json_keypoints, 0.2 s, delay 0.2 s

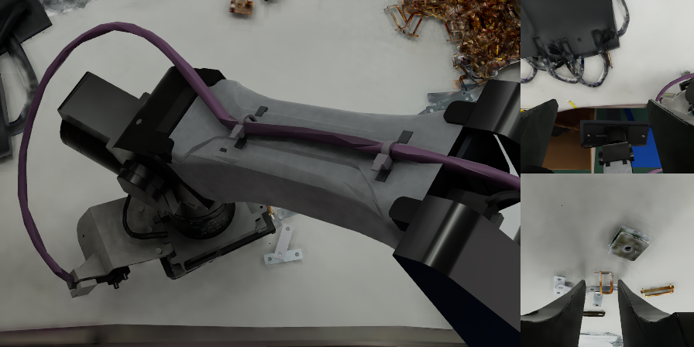R 204 25 18, -1 -1 -100, 91 42 -1, 31. L 270 305 306, 44 0 -90, 2 -100 1, 87. Camera 0 -2 703, 35 2 -94, 0 -100 -2
{"right": {"points": [205.2, 25.9, 138.0, 181.4, 14.3, 18.3, 227.2, 35.7, 17.7]}, "left": {"points": [217.0, 304.8, 414.0, 271.3, 251.4, 307.0, 268.8, 358.4, 305.8]}}

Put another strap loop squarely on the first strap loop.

{"right": {"points": [208.4, 25.3, 131.8, 185.8, 15.0, 11.8, 231.3, 35.7, 11.9]}, "left": {"points": [216.9, 304.9, 414.1, 271.3, 251.5, 307.1, 268.9, 358.5, 306.0]}}
